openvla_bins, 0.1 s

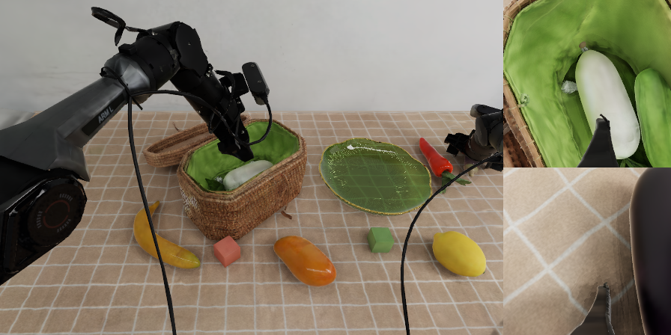R 557 -26 782, 41 23 88, 78 42 -47, 68. L -15 -47 576, 41 50 76, 23 75 -62, 60. Camera 516, 1 -74 -67

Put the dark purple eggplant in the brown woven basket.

128 128 128 128 128 128 175 128 128 128 128 128 128 154
